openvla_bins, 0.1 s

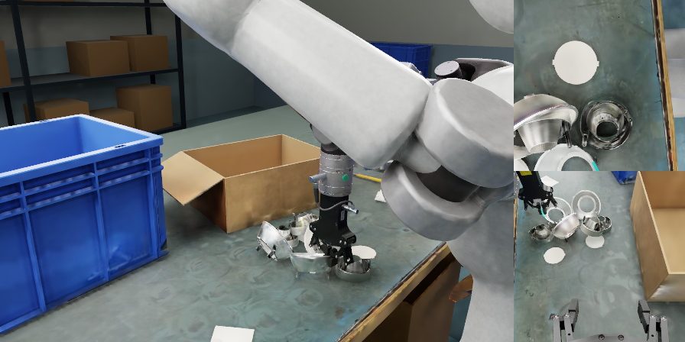R 313 -60 1097, -71 66 -23, -52 -29 80, 69. L 134 162 828, 0 94 34, 64 26 -72, 5. Camera 479, 0 -94 -33

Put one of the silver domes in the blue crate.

128 128 128 128 128 128 255 128 126 127 128 128 128 0
